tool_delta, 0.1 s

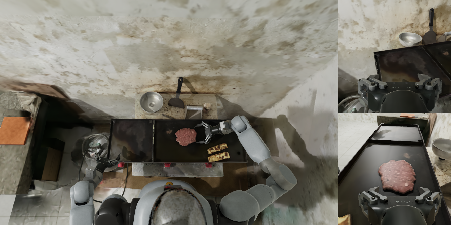R 192 1241 348, -80 60 -5, -10 -5 99, 101. L -309 1146 228, 24 57 79, 96 -2 -27, 102. Camera 1326, 2 93 38, 100 -2 0

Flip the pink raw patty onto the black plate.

R495500504500500500501
